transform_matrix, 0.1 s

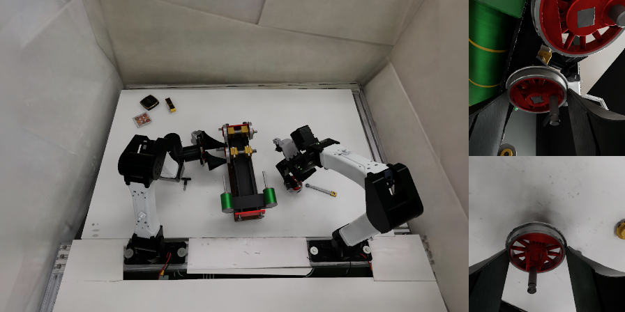R 245 -178 52, 17 27 -95, 61 -78 -11, 66. L 326 79 123, 22 -97 -4, 38 5 92, 66. Camera -178 44 953, 51 0 -86, -1 -100 0
right matrix: 0.770 0.614 0.173 0.245 0.563 -0.781 0.268 -0.178 0.300 -0.109 -0.948 0.052; gripper: 0.066
left matrix: 0.897 0.382 0.222 0.326 0.218 0.054 -0.974 0.079 -0.384 0.923 -0.035 0.123; gripper: 0.066

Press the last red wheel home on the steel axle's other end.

right matrix: 0.914 0.361 0.184 0.276 0.218 -0.820 0.529 -0.159 0.342 -0.444 -0.828 0.089; gripper: 0.051
left gripper: 0.051
